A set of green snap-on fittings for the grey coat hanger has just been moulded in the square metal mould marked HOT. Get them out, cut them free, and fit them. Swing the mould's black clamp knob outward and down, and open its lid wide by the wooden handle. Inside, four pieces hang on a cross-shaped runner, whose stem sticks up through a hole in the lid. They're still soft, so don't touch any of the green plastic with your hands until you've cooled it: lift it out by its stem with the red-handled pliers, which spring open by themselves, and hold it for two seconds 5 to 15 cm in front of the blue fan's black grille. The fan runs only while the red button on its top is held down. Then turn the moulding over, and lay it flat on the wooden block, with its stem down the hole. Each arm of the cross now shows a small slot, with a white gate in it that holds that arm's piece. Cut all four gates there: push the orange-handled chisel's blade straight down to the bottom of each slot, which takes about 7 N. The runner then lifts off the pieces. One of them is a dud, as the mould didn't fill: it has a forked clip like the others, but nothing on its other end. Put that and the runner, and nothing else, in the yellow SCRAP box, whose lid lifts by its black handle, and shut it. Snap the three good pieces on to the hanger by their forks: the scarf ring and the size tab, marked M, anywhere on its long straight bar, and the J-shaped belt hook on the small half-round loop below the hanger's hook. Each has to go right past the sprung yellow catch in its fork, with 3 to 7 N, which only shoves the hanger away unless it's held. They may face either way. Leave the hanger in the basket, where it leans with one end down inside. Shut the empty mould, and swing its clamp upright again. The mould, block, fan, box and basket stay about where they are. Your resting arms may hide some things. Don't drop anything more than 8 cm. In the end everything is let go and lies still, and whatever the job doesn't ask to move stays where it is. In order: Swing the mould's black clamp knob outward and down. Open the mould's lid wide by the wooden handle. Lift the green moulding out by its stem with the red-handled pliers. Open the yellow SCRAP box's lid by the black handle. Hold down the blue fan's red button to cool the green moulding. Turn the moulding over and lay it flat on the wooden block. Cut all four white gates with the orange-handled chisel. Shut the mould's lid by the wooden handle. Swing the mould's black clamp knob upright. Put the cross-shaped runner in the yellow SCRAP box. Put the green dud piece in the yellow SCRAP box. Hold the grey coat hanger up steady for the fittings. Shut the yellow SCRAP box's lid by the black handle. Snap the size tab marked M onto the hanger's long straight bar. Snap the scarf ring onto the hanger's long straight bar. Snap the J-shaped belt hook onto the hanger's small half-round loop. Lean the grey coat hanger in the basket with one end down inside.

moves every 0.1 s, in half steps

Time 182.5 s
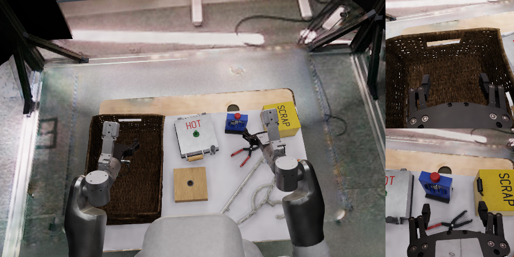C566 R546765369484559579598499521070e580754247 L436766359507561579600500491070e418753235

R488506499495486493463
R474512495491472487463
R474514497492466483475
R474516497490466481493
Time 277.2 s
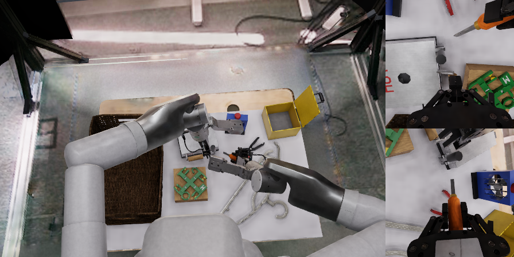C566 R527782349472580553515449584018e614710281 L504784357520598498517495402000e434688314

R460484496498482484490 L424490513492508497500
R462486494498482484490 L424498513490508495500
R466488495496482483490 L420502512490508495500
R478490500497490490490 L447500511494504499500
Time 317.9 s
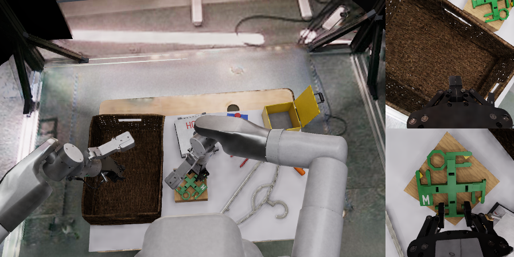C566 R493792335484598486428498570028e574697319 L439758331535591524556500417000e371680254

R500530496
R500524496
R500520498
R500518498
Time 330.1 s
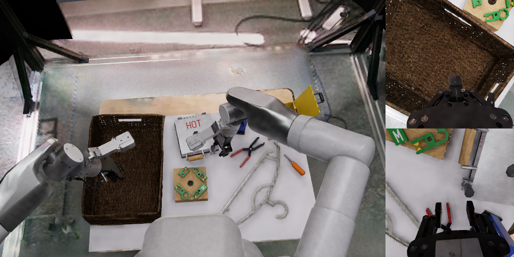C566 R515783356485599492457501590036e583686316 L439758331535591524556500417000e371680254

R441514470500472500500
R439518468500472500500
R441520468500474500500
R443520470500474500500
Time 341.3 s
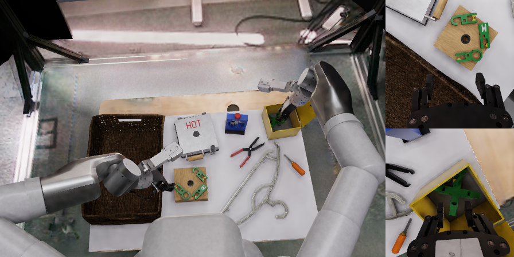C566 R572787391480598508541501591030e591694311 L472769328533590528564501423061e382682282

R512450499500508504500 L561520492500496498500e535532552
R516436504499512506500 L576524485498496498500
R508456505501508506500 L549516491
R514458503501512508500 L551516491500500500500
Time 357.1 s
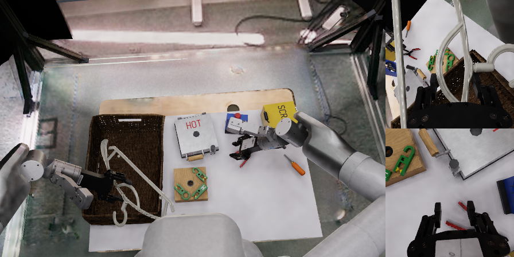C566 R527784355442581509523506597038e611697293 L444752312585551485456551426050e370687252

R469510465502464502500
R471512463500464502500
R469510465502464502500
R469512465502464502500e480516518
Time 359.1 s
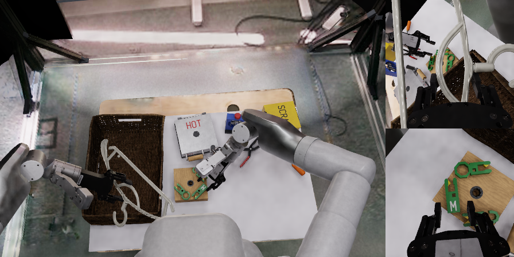C566 R502790327451576458434500575038e590704310 L444752312585551485456551426050e370687252

R493506489500490500500
R495506491500492500500
R498506496
R502506498e495492506
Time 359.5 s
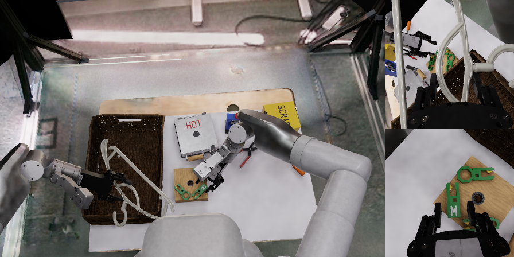C566 R501791325453576455430499571038e588704312 L444752312585551485456551426050e370687252

R502504498e496492504
R504502502
hold
R500512502
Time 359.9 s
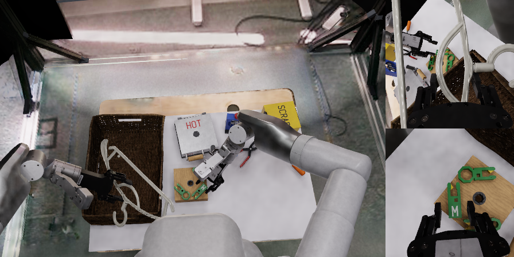C566 R501791325454576455430499571038e587703312 L444752312585551485456551426050e370687252

R500522504500498500500
R500526502
R502522500
R502520498
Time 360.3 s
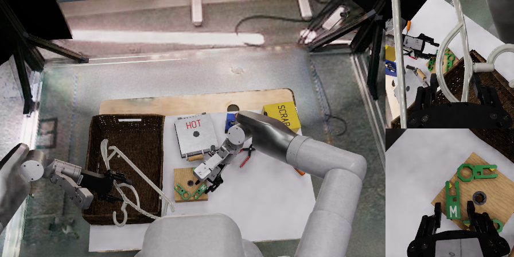C566 R500795326454576455429499571038e585705313 L444752312585551485456551426050e370687252

R502516500
R502516500
R502518500e489498505
R504516498e489496505
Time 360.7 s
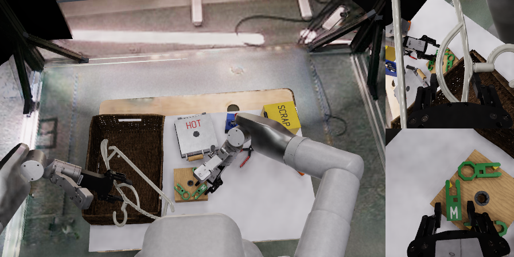C566 R500798325454576454429499570038e584706313 L444752312585551485456551426050e370687252

R504508500
R502502504
hold
hold
hold
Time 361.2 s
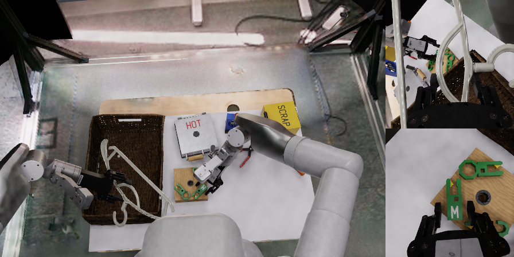C566 R500798325454576454429499570038e583705313 L444752312585551485456551426050e370687252

R502502502500500500462
R502502500500500500463
R500500500500500500475
R500500500500500500481
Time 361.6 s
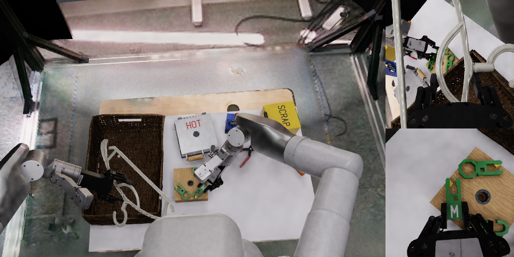C566 R501798326454576454429499570021e583705313 L444752312585551485456551426050e370687252

R500500500500500500481
R500500500500500500481
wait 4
R500476500
R498452500
R483436514511496509490
R465432525520490518490
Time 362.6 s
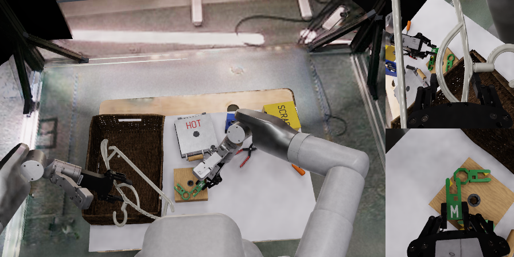C566 R498789327452576457427493569021e586701313 L444752312585551485456551426050e370687252

R457436528524486520490
R455440528524486522490
R455442528526486523490
R455444528526488523490
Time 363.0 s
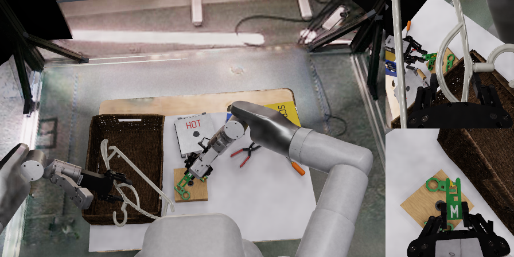C566 R488777333444575465424470558021e586697314 L444752312585551485456551426050e370687252

R455442528526488523490
R455442528526486521490
R455442528524486520490
R451442527524486522490
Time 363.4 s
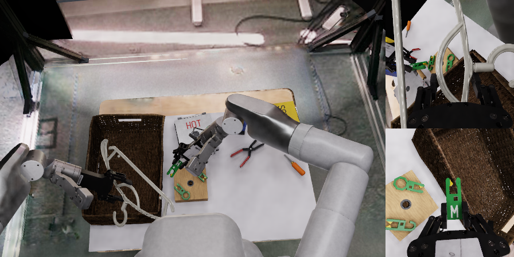C566 R480767337436572472425451545021e585695315 L444752312585551485456551426050e370687252

R453442530526488523490
R453442530526488523490e492506503
R453442528526486523490e487510505
R451444527524486522490
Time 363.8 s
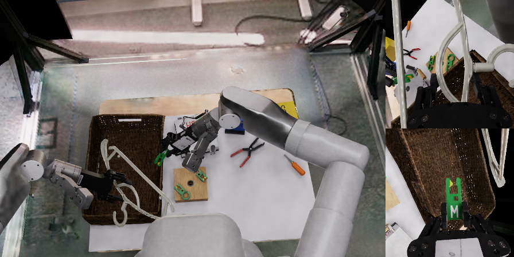C566 R469754344427564478432430524021e583695316 L444752312585551485456551426050e370687252

R453446528524488522490
R453444528524488522490
R453444526524486522490
R451444525524486520490
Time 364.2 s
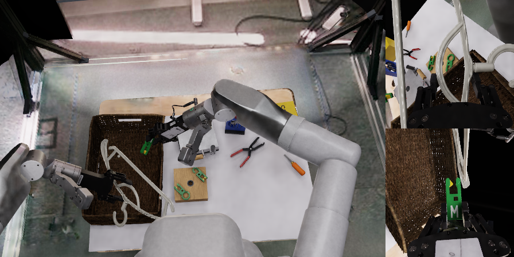C566 R459742349419555481443418503021e579696317 L444752312585551485456551426050e370687252

R465468509515494513490
R478490494505498507490
R489502485
R489502487502498502490
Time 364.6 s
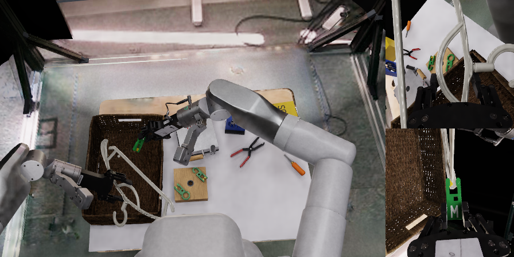C566 R455739349417552482447415498021e577696318 L444752312585551485456551426050e370687252

R489502487
R489502487502500502490
R491500489
R497500492
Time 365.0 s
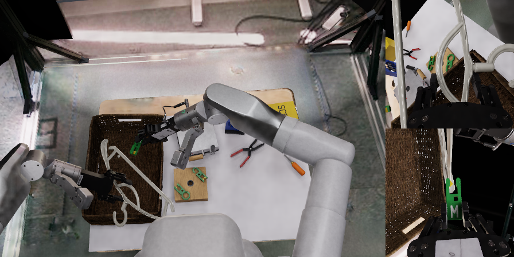C566 R453739346416552482448415497021e576697318 L444752312585551485456551426050e370687252

hold
hold
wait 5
R500512498504502500490
R501522494506504501490
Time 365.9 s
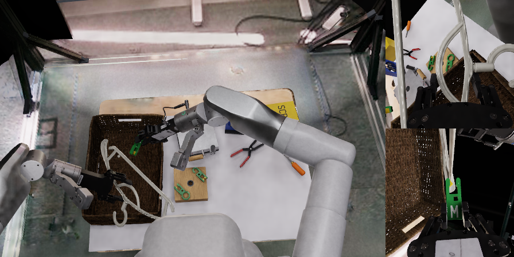C566 R453741346416552485448415496021e577698318 L444752312585551485456551426050e370687252

R498520482
R494512477
R495506485
R495506487
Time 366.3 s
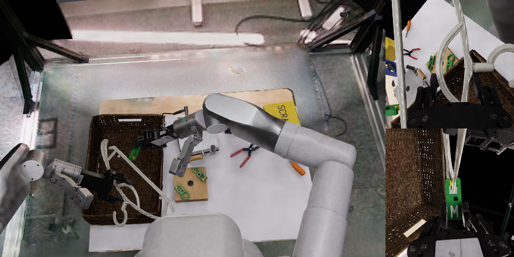C566 R452743343416552486448415496021e578699317 L444752312585551485456551426050e370687252

R493506487
R494506483
R494506483
R496510483
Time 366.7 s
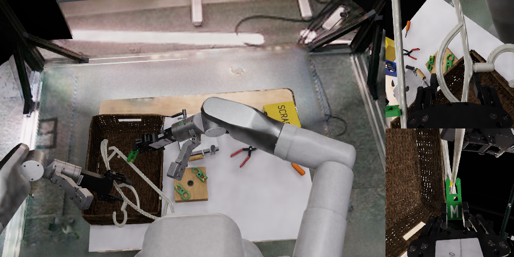C566 R451743341415551486449414496021e578699317 L444752312584551485456551426050e370687252

R496510483
R497510486
R499508492
R501508494
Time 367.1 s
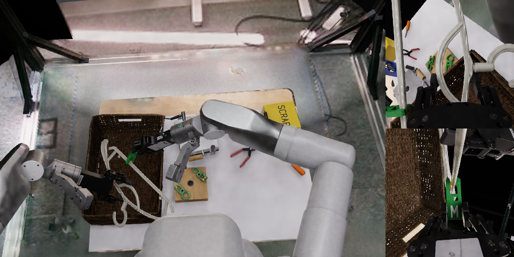C566 R450743340415551486449414496021e578700317 L444752312584551485456551426050e370687252

R501508494
R501508494
R501508494
R501508494
R501508494
R501508494
R500506496
R500502496
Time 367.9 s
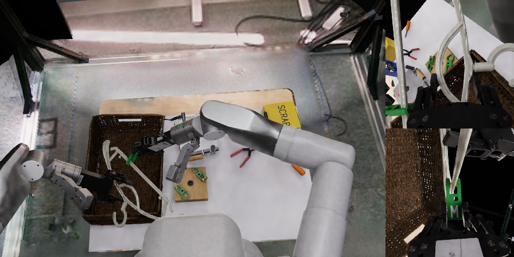C566 R450744340416552486448414496021e578700317 L444752312584551485456551426049e370687252

hold
hold
R500500498
R498502498
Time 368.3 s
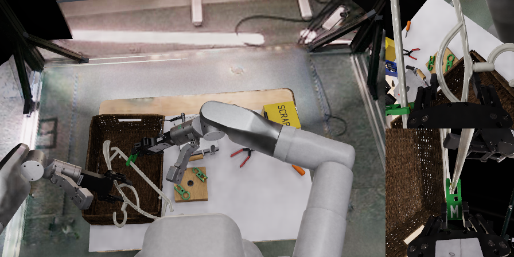C566 R450744339416552485448414496021e578700317 L444752312585551485456551426049e370687252

hold
hold
R500496504
R500496504
R500496504
R500496504
R500496504
R500496504
R500496504
R500496502
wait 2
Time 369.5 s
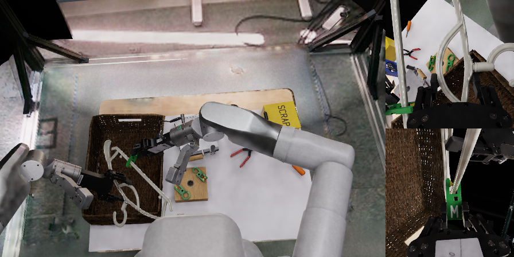C566 R450745338416552485448415496021e578700317 L444752312585551485456551426049e370687252

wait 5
R500500502500502500527
R500500500500502500527
R500500498500500500521
R500500500500500500506
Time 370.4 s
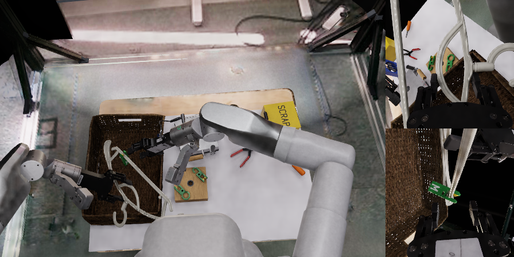C566 R450744339416552486448415496045e578700317 L444752312585551485456551426049e370687252

hold
hold
hold
hold
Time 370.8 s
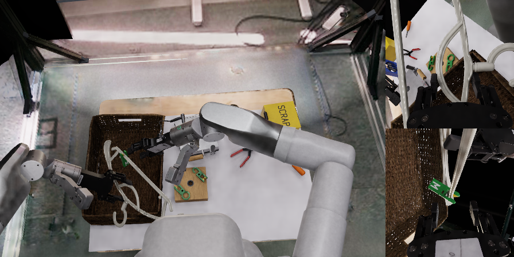C566 R450744339416552486448415496046e579700317 L444752312585551485456551426049e370687252

hold
R511494509
R520488518
R534484542498504500500
R541486554494508499500
